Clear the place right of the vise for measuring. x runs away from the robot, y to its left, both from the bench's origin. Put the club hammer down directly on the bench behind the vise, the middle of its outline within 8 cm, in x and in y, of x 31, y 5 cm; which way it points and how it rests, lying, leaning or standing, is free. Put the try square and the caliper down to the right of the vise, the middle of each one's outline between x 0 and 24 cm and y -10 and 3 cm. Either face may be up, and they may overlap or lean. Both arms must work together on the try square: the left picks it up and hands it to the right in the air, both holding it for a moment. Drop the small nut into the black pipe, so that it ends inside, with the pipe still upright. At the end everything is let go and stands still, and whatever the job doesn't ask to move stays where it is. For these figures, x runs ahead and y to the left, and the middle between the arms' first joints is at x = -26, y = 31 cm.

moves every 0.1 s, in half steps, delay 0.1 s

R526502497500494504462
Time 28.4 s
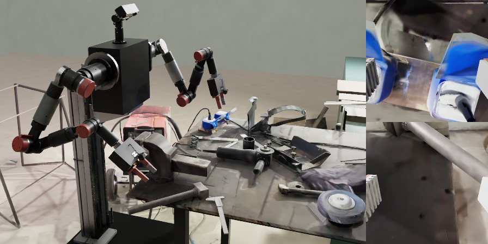C519 R467686622574563476467503406070e348666649 L552672803526596489464500407070e507664826

R551504488499490509462 L503498503
R583504482499484513472 L503498503
R609504479500480517484
R621500477500478517494
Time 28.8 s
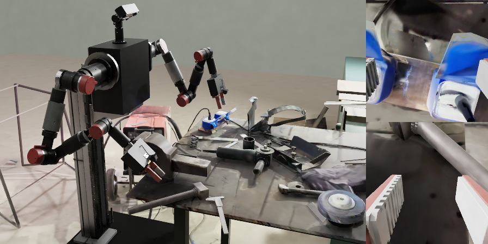C519 R480688622570570484476501403037e368673639 L552672803526596489464500407070e507664826

R624502478498476518500
R622504479498478518500
R624502478500478517500
R622502479501476519500
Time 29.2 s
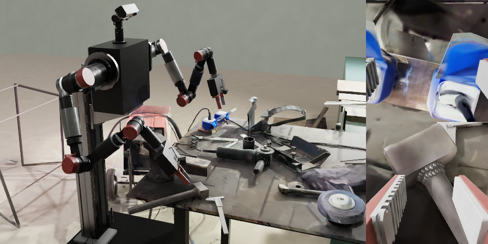C519 R506690618561579496495499400033e404673626 L552672803526596489464500407070e507664826

R620508477501478521500
R615510481500480517500
R603518484499480515500
R565524487499488509500
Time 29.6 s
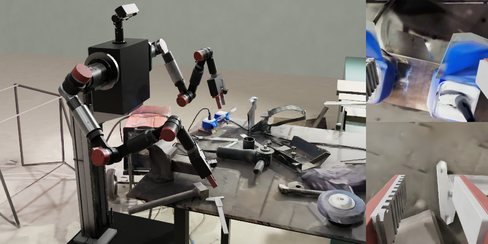C519 R531693615549587506513500401033e432662621 L552672803526596489464500407070e507664826

R531530491
R508522493
R500506494
R498502494
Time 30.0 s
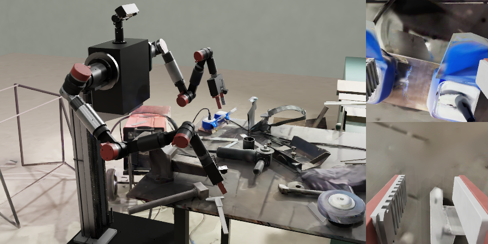C519 R537698614546588508516501401033e439658622 L552672803526596489464500407070e507664826

R498502494
R500500494
R500500494
R499502496
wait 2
R497518492500496500500
R497536486501494502500
R497536491
R499528496
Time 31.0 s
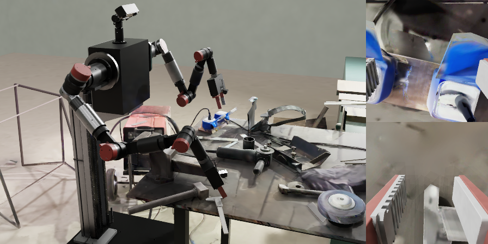C519 R537702613545589509519500402033e438658621 L552672803526596489464500407070e507664826

R500516500502500499467
R500506500502500499467
R500502500500500500477
R500500500500500500486
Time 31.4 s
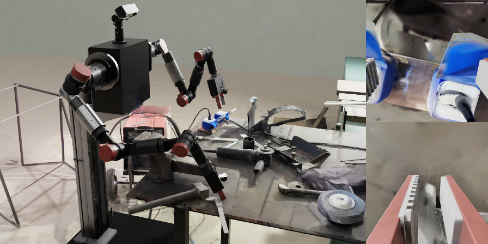C519 R537705613546589510519501402014e437659622 L552672803526596489464500407070e507664826

R500500500500500500486
R500500500500500500486
R500476500
R498452501
R491424503499486498490
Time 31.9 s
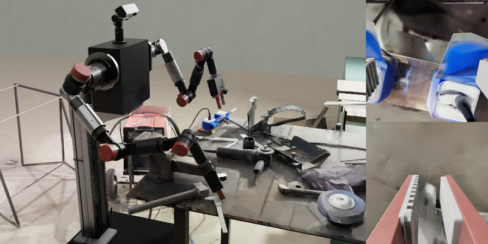C519 R536703613544589510519502402014e438658621 L552672803526596489464500407070e507664826

R485404506499470498490
R446430522500466500490
R411458535500464500490
R394486541498462501490
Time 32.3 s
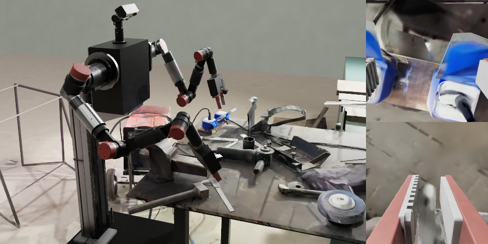C519 R528686616543588519539501408014e437655616 L552672803526596489464500407070e507664826

R392496542500462500490
R390502543500464500490
R388502543500464500490
R388502543500462500490
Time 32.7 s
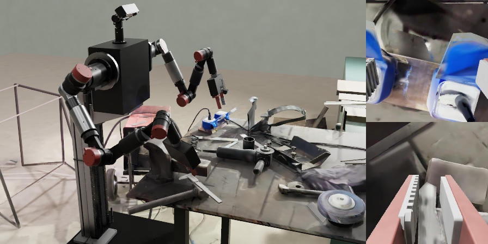C519 R505685626536588530564501423014e424662613 L552672803526596489464500407070e507664826

R390500543500462500490
R390502543500464500490
R390502543500464500490
R388502543501462502490
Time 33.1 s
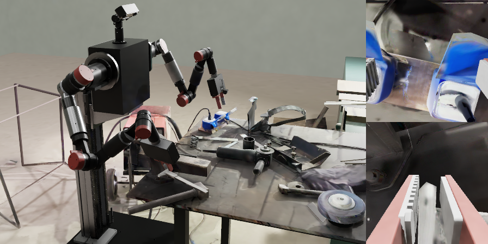C519 R481685635526588539583501444014e410666612 L552672803526596489464500407070e507664826

R390502543498462501490
R392510542498464501490
R392518542501464502490
R427552527501474502490
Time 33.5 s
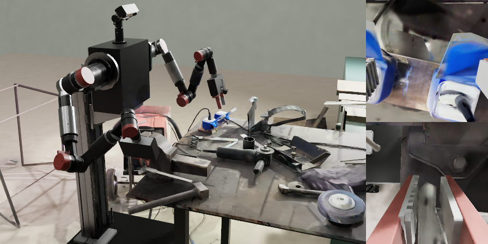C519 R457686644514588545595500470014e397668612 L552672803526596489464500407070e507664826

R462586514500486500490
R481576505
R494554500
R500538500
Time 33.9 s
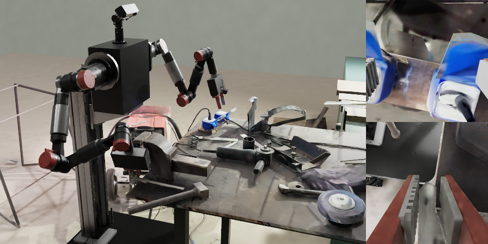C519 R449700647509588546598500479014e382669615 L552672803526596489464500407070e507664826

R498528501
R498514501
hold
hold
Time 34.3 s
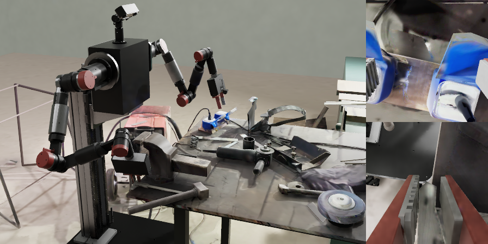C519 R450705647510588546598499479014e380669616 L552672803526596489464500407070e507664826

hold
R500500500500500500529
R500500500500500500529
R500498500501500502523
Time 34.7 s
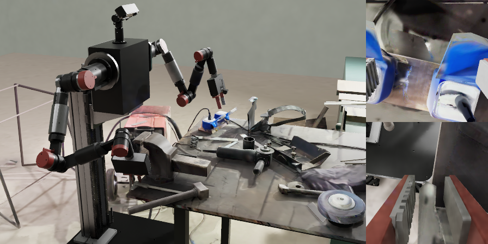C519 R450705647510588546598499479026e380669616 L552672803526596489464500407070e507664826

R500498500500500500510
R504476499
R505454496
R535444474502520499500
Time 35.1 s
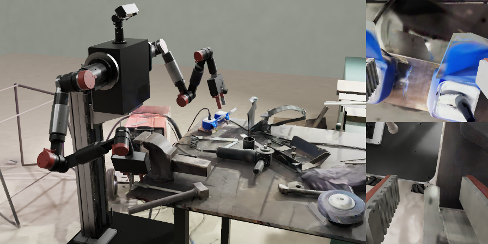C519 R449702647509588546598501479043e382669615 L552672803526596489464500407070e507664826

R564442453504540499500
R582456438503548497511
R588472433503550497511
R591478430503552497505
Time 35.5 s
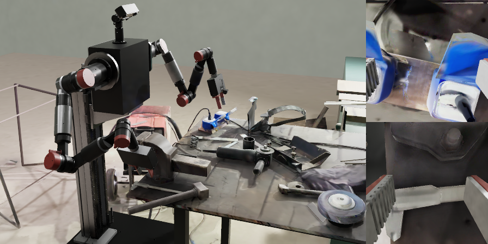C519 R463692637523587543588500452051e391668613 L552672803526596489464500407070e507664826

R593480429504552494500
R591484430505550496500
R593484429503552497500
R583492437503546497500
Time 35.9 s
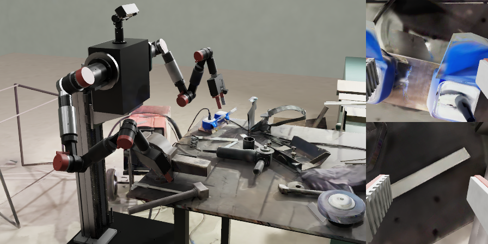C519 R483688621541585532562500422054e400668612 L552672803526596489464500407070e507664826

R577502442503542497500
R548516463502524499500
R520528486500506500500
R505520496
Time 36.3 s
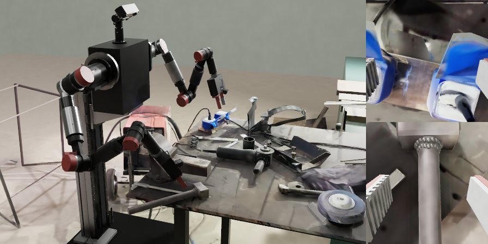C519 R497690611549584522541500409054e406667613 L552672803526596489464500407070e507664826

R500504500
hold
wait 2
R497520499502498499500
R494542496502496499500
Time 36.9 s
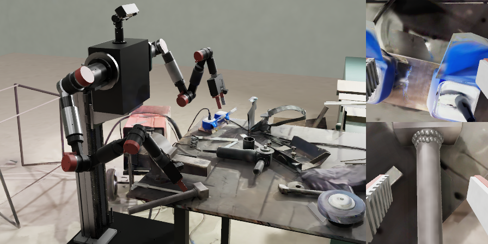C519 R497692611549584523541501409054e405668614 L552672803526596489464500407070e507664826

R495548498
R497544499500496500500
R498534501
R500528500
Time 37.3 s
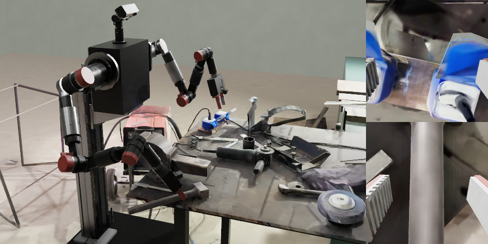C519 R496701610549584524544501410054e402670616 L552672803526596489464500407070e507664826

R500514500500500500460
R500504500500500500460
R501500502500500500460
R500500500500500500467
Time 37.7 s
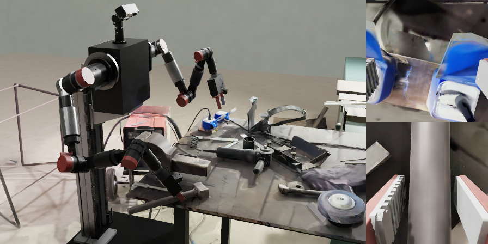C519 R496704610549584525544501410034e401670617 L552672803526596489464500407070e507664826

R500500500500500500467
R500500500500500500467
R502480499
R504458500
R531452508
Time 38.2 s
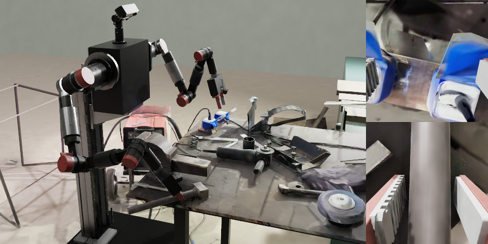C519 R495703611547585525544502410034e403670617 L552672803526596489464500407070e507664826

R560448512501502497490
R581464517
R590478520
R593488521499502498490
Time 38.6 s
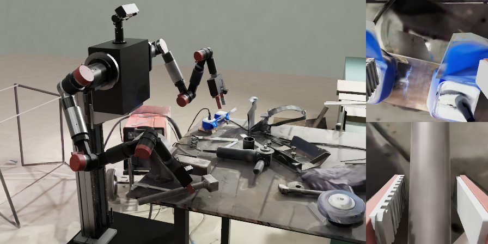C519 R507696613547585524543502410034e415667616 L552672803526596489464500407070e507664826

R593492521
R596494522
R596492522
R591498522499502498490
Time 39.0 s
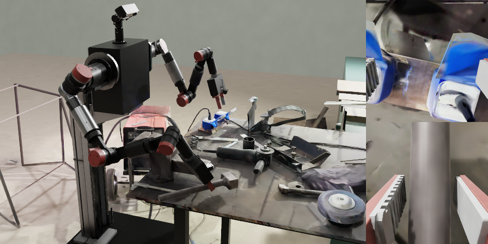C519 R527696617547585523542502409034e431661619 L552672803526596489464500407070e507664826

R594500523
R580510520
R572518516
R549524512
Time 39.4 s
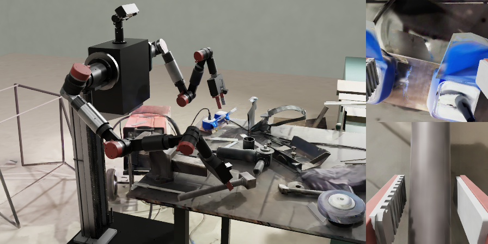C519 R545699621548585522541501409034e443655623 L552672803526596489464500407070e507664826

R527524509501502497490
R510524503
R503522501
R503510501
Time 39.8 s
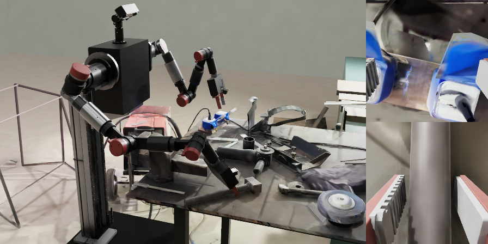C519 R549704622549585522540501408034e446653625 L552672803526596489464500407070e507664826

hold
hold
hold
R500498500500500500518 L486500484497512499488
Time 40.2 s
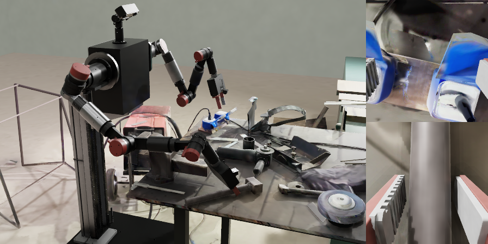C519 R550704622549584522540501408034e446653625 L552672803526596489464500407070e507664826

R500498500500500500518 L470502466497522497488
R501498502500500500515 L454506444495536498494
L443506432492548496500
R500478500 L436506425492552495500
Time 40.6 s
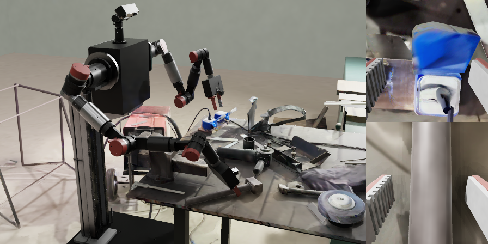C519 R550704622550584522540501408051e447653625 L545673794525595481445498416059e504666825

R500458500 L433508422492552495500e478516504
R502440499 L433508422490552495500e482514509
R500430500 L434506424490554495500
R500442500 L434510424492554495500
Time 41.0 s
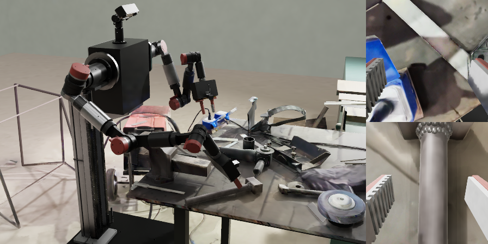C519 R551694623550584523540501408051e448651625 L531674777518592465417496445059e499669824

R499458498 L434514424492552495500
R499478498 L438534429492552496500
R502494499 L445552437492552496500
L460570461492550496500
